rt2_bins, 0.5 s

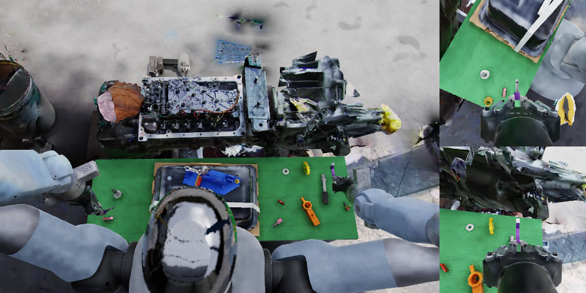R 359 -447 570, 53 5 -84, 18 -98 5, 8. L 171 343 629, -14 -16 -98, -84 -51 21, 12. Camera -28 -38 1726, 38 1 -92, 6 -100 1

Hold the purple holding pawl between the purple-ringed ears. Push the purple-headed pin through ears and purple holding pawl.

0 124 151 145 124 135 148 255 147 103 152 109 122 87 255
